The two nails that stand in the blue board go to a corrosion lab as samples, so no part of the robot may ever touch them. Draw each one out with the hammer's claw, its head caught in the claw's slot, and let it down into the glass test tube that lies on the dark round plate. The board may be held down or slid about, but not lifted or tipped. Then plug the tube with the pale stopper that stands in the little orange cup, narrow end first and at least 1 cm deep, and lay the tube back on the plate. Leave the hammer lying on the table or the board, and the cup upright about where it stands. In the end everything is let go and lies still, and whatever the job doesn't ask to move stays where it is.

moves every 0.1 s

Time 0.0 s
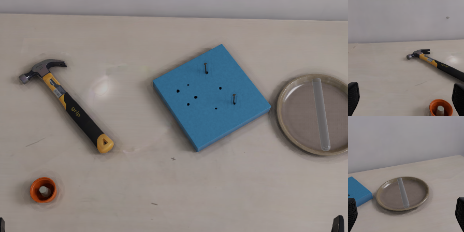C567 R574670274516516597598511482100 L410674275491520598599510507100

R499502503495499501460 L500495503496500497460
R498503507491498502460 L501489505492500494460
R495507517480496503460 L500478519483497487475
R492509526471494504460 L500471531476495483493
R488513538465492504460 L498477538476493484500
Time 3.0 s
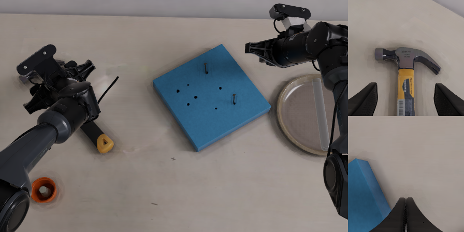C567 R545708375468587537594532505000 L426705359450567556575501566060

R498501500
R499501499
hold
hold
hold
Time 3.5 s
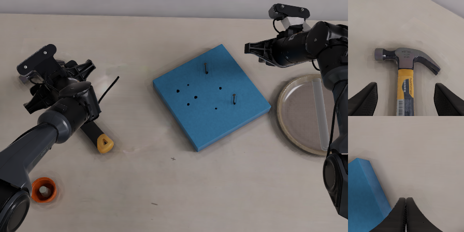C567 R545708375467587537594533506000 L426705359450566556575501566060

hold
R497508497 L499506501
R495514495 L498513502
R492521492 L497524504499499500500
R489521493 L497532506
R487512494504501500500 L498531506
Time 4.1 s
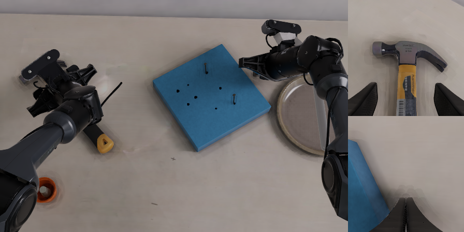C567 R542718370467589533594533505000 L426713360448566554574503567060

R486503495504501500500 L499528505
R484495496504501500500 L499520504
R483491495504501500500 L499515504
R476493490 L499509503
R471494486 L499505502
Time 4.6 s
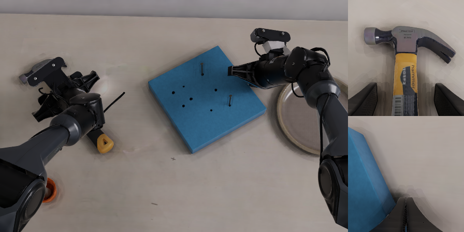C567 R536718367468588535594532506000 L426720361449566555575503566060

R466497482 L499503502
R466497481 L499502502
R466499480 L499502502501500499460
R468501480 L499502502500500499460
R476502484 L499502501500500499460
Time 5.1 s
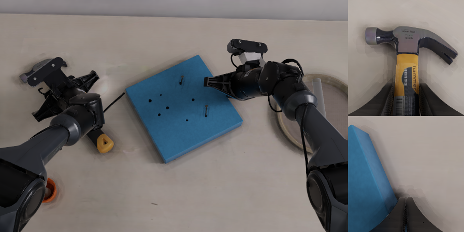C567 R523718359467587536594534505000 L426720361449566555574503567027

R482498489 L499501501500500499473
R485498491 L500501501500500499474
R485500490 L500501501500500499474
R486500490 L500501501500500499474
R488500491
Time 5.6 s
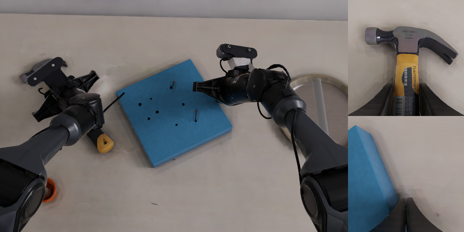C567 R518717357467587537594533505000 L425720361449566555574503567026

R489500492
R489501492
R489501491
R489502491
R492502493
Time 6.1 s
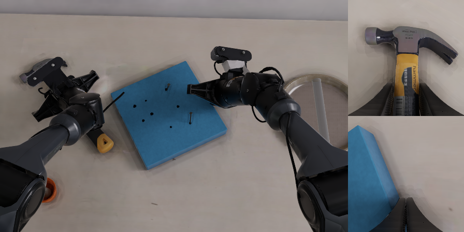C567 R515717355467587537594533505000 L425720361449566555574503567027

R494502494
R496502495
R496502495
R496502495
R497502495
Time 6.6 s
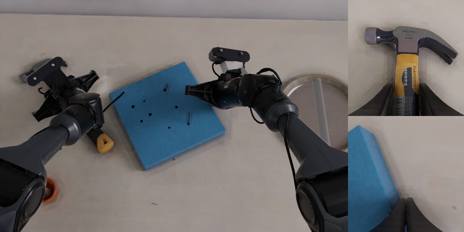C567 R514717355468587538594533505000 L425720361449566555574503567027

R498502496
R499502497
R499502498
R500502498
R505498501 L499492500
R510494503 L499484499
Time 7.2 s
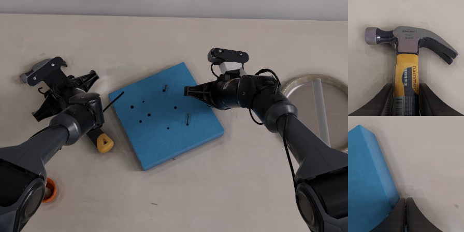C567 R513717354468587538594533505000 L425720361449567555574502567027

R523485509 L499466499500500501490
R536475515 L500447499
R554471518501501496540 L503433498500503503490
R568468521504502494540 L507424499501505505490
R576470516504503491533 L520432496497514511490
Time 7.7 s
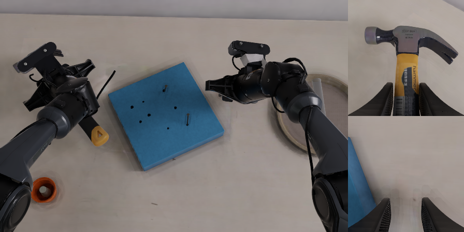C567 R525713355470590533595530505030 L426708361451569554576503565027

R580473511504502489513 L532444492492522516490
R582475505503503488500 L546457488487532522490
R582476500502503488500 L557464486485539525490
R582478495500503488500 L561466486486542528490
R581479492499504488500 L560467485487543529490
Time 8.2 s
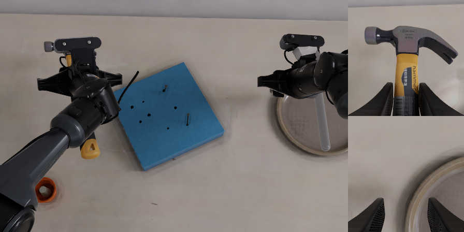C567 R557706354486594532599514502043 L443696357460567563591537519027

R573480490499504489500 L560468485488543530490
R565481489499503490500 L559468484489543531490
R548484492500502492500 L561467485491543532490
R536486495501502495500 L562465485493543532490
R523488499502501497500 L562463484495543532490
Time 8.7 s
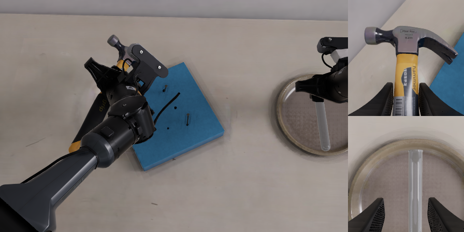C567 R575703349497596529600504499043 L466692351475565572561568460027

R515489501502501498500 L562463484496542533490
R513490502503501499500 L562464483498542533490
R512490503503501499500 L562465483499542534490
R512490504503501499500 L562469482501542535490
R511489504503502499500 L563471482502541536490
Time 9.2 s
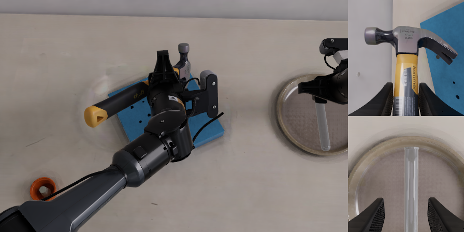C567 R577703349497596528600503500043 L490684346493561579496579438027

R510490504503502499500 L560472482504539534490
R506492504 L557471482506537532490
R503495503 L548472483507530527490
R501498502 L541473485507525523490
L528476488506517516490
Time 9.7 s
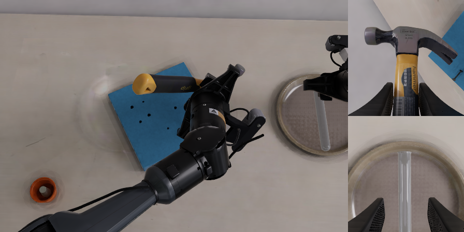C567 R579700349498595530600502499043 L508680342507558581445570455027

L520478490505512512490
L511480492504507506490
L506480493503504503490
L504480493503502501490
L504480493503502501490
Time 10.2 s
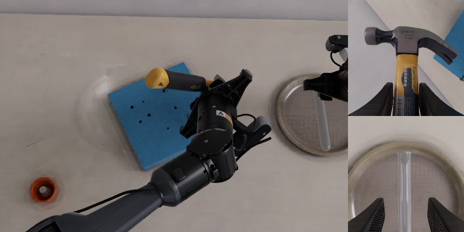C567 R579700349499595530600502499043 L512680341509558581435565461027

L504480494503502501490
L504480494503502501490
L504481494503501500490
L503484495
L502488497
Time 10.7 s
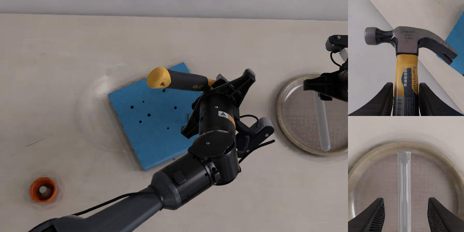C567 R579700349499595530600502499043 L513676339510557582434565463027

L501494500
L499498501
L498500502
L498501502
L499501501
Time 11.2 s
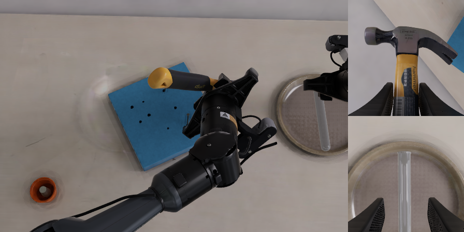C567 R579700350499595530600502499043 L513675339510556582434566464027

L499501501
L499501501
L499501501
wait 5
R500507503
R499515505
R499526508
R498533508
R498535506
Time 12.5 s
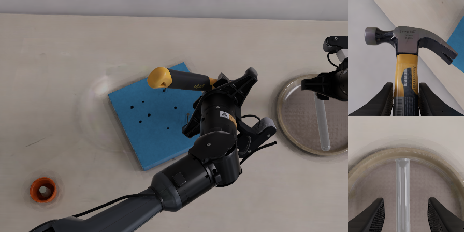C567 R579705352499595532600502499043 L513675339510556582434566464027

R498525503
R498521501
R498520501
R498521501
R498521499
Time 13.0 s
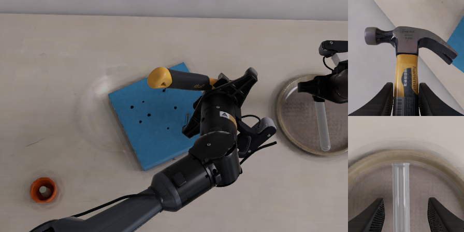C567 R580712354499595533600501498043 L513675339510556582434566464027

R498519499
R497515498
R497516497
R497517496
R497519496
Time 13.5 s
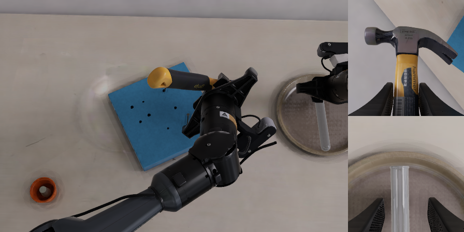C567 R580714355499594533600501498043 L513675339510556582434566464027

R497517495497499501500
R497514495497499501500
R497512495
R497511495
R497511495
R498511495497500500467
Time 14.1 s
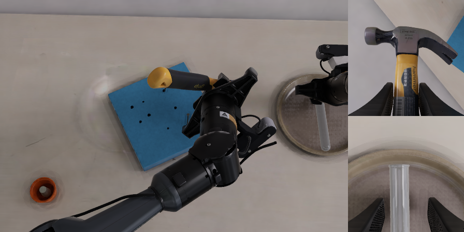C567 R580716355499595532600501498037 L513675339510556582434566464027

R498509496498500500467
R498506497499500500481
R498503499499500500492
R498503498499500500492
R498503498499500500492
R498503498
R498503498
R499502499
R499502499
R499502499
R500502499
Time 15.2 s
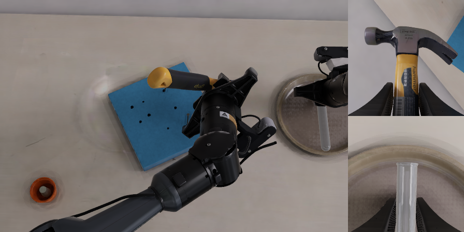C567 R579717354499595532600501498019 L513675339510556582434566464027

R500502499
R500502499
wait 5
R500493499 L498517502
R500484499 L497533504
R499470497 L493543505
R499455498502499498490 L491545506
R495447496508496492490 L491536506
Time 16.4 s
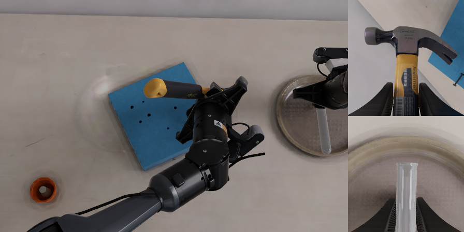C567 R578714351499596527600501499019 L510688340509556583433565464027

R492440497516493486490 L492526505500501497490
R484443493525487482490 L496513503
R479449491532482481490 L499505501
R475451490537477487490
R472449490539473492490
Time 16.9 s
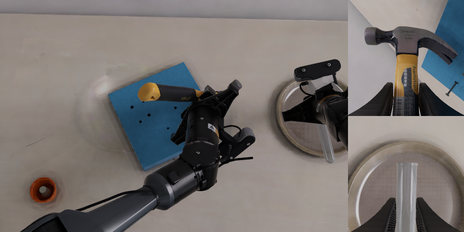C567 R570701343510583554596477518019 L508693342511555583434566465027

R468447489539470501490
R465445487537469508490
R463445484531467515490
R463446481526466519490
R466451480519467520490 L500498499
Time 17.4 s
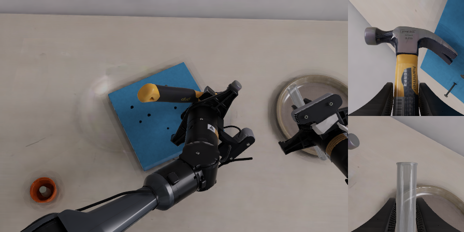C567 R557690336476557578587476544019 L508693342511556582434566464027

R470455481515469518490 L500498499
R479462486510477514490
R486470490507484509490
R494477497506491505490
R499482501505496502490
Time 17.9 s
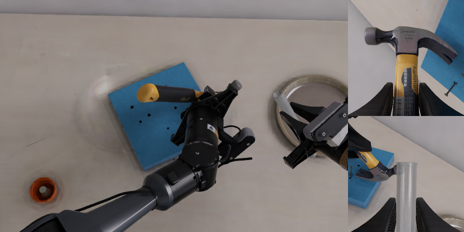C567 R548681330443543570573487567019 L508693341511555582434566464027

R502483504505499501490
R503484505505500500490
R503484505505500500490
R503484505505500500490
R502486503505500500490
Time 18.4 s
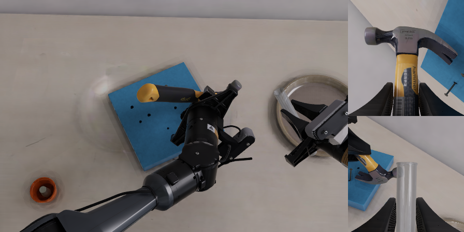C567 R548680331442541571573486567019 L508693341511555582434566464027

R501489501504500500490
R501492501
R501494501
R501497501
R500498501
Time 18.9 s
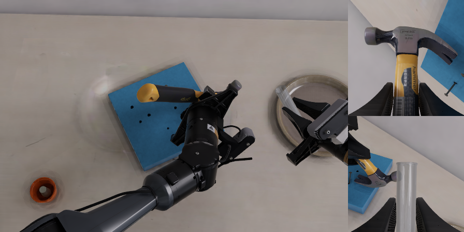C567 R548678331442539571573485567019 L508693341511555582434566464027

hold
hold
hold
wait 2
L497500501
L494501501
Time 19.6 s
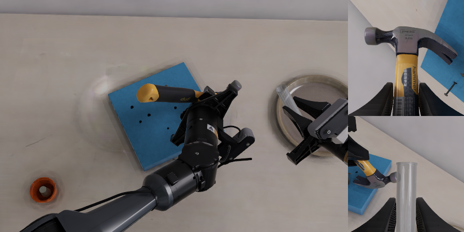C567 R549677331442539572573485567019 L508693341511555582434566464027

L490502501
L488502502
L487502502
L488501501
L489500499
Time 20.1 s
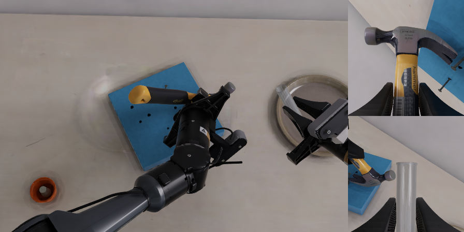C567 R549677331442539572573485567019 L504694341512555582434566465027

L490500498
L491500498
L491501499
L493501500
L494501502
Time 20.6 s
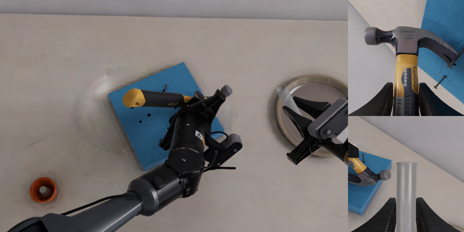C567 R549677331442539572573485567019 L503693339513555582434567465027

L495500502
L496500502
L496501502
L496501503
L496501502
L497501502
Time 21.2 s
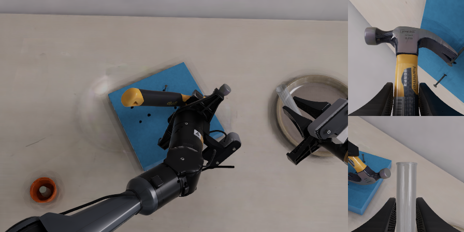C567 R549677331442539572573485567019 L502693339512555582435567465027

L498501501
hold
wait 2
L498501498
L496501497
L495500496
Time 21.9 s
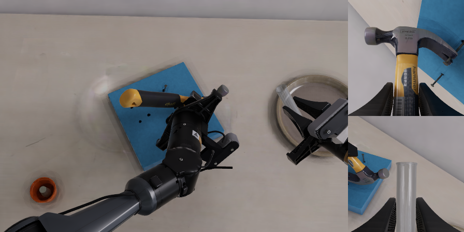C567 R549677331442539572573485567019 L501694339512556582434567464027

L496498496
L498497498
L500498499
L501498499
L501498500
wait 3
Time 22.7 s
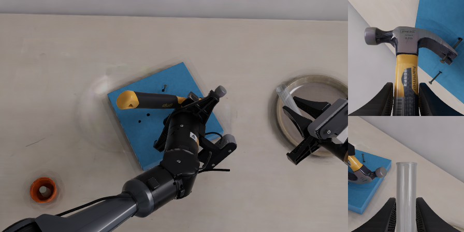C567 R549677331442539572573485567019 L500693338512555582435567464027

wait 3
L501498500
L502496500
L501493500
L501491500
L499492499
L497493498
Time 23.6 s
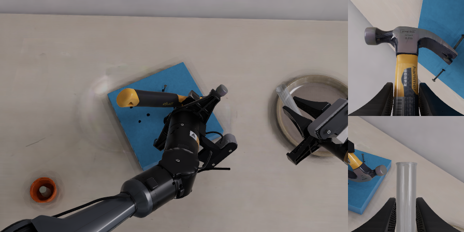C567 R549677331442539572573485567019 L500691338513555583434567466027

L496493498
L496495498
L497491499
L497486499
R492499501501498501490 L495477500
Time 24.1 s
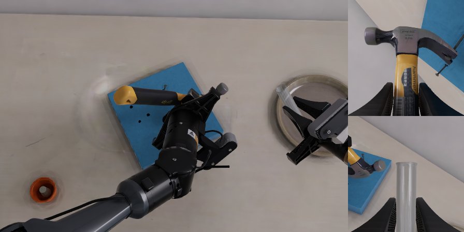C567 R549677331442539572573484567019 L500687337513555582434567466027

R483499502501496502490 L494469501499498501490
R464497504504491504490 L486458501498499501490
R449497506505488506490 L478451501496501502490
R440497507507486508490 L473447501496503502490
R437495507507485508490 L472445501496504501490
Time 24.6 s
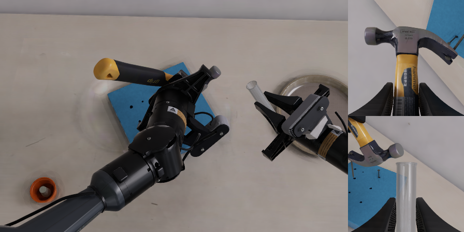C567 R532676333432531566565484574019 L493668339513558581432565465027

R436495508508486508490 L474446500497506500490
R436494508508487509490 L477446500497508499490
R436495507509488509490 L479446500499511499490
R437495507510488509490 L479445500500512498490
R437494507510489509490 L481447500503513498490
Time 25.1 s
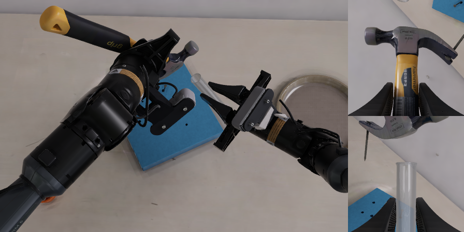C567 R509675337420518557554481582019 L482648340520560577429564469027

R437494507511490509490 L483448500504513498490
R439494506511492510490 L490459500504511498490
R442495506511493510490 L496469500504509498490
R456496504508495508490 L502482500503506497490
R469497503506496506490 L506491500502504497490
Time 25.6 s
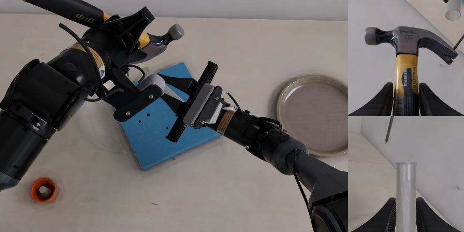C567 R484674341413501549547474584019 L474633340529558576426564480027

R483497501504498504490 L507494501502503497490
R492498500502498502490 L507494501502502497490
R497499499 L507494501502502497490
R497500499 L507494502502502497490
R498501499 L506495502502502497490
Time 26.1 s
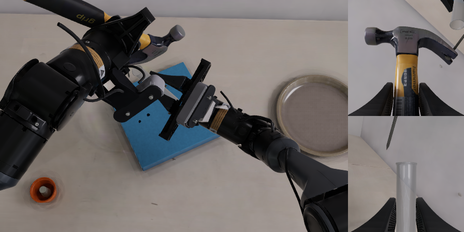C567 R481673342413498549547472584019 L475633340530558576426564480027

R498501498 L505494502502501497490
R498501498 L504495502
R498501498 L502497502
hold
hold
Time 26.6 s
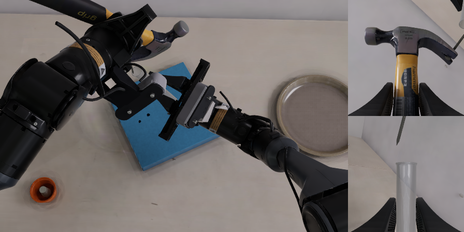C567 R481673341412498548547473584019 L476632340532556577427566482027

hold
hold
hold
L501503504
L501504508
L502508509
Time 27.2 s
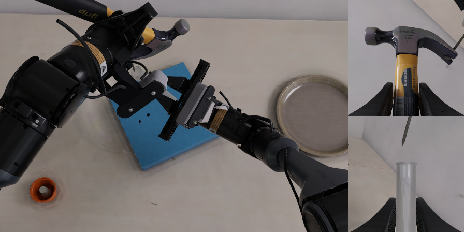C567 R481673341412498548546473584019 L476632341532555577428567482027

L502512509
L503516507
L503520504
L503526502
L502530501
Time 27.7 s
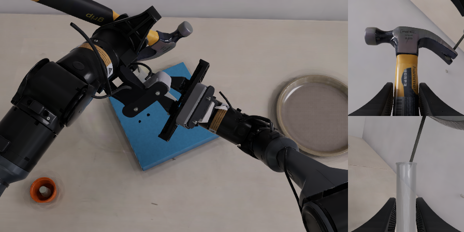C567 R481673341412498548546473584019 L477638344533555577428567482027

L503529500
L503525499
L503518498
L506510498
L509503499
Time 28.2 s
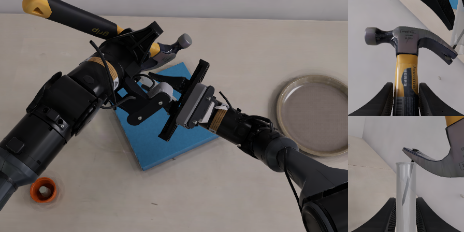C567 R481673341412498548546473584019 L478647344532556576428567481027

L510501500
L508501500
L508501500
L508501500
L509501500
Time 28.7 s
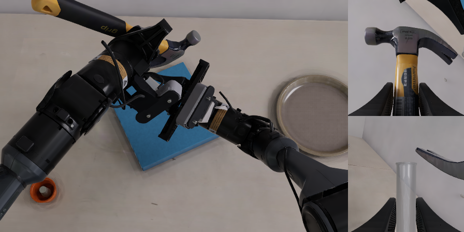C567 R481673341412498548546473584019 L482645345533554577429568482027

L506503499
L502505498
L500506498
L499505498
L499505498
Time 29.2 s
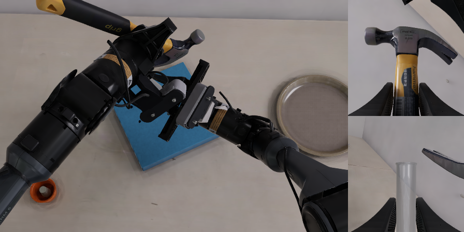C567 R481673341412498548546473584019 L483645345533554577429568483027

L499505498
L500504498
L500502498
hold
hold
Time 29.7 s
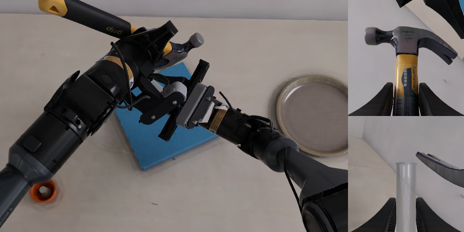C567 R481673341412498548546473584019 L483646344532556577428567482027

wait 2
R504506500
R508513500
R524517503497502498490
R538520505494504496490
R557514510489508492490
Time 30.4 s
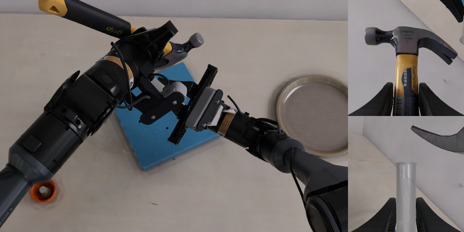C567 R488679341413502549547475585019 L483646344532556577428567482027

R568504512486510490490
R574496513485513489490 L503508503499498500490
R576495514485515488490 L505515507497496500490
R576498513485518488490 L513535516495491501490
R576500513486519487490 L518552523494486502490
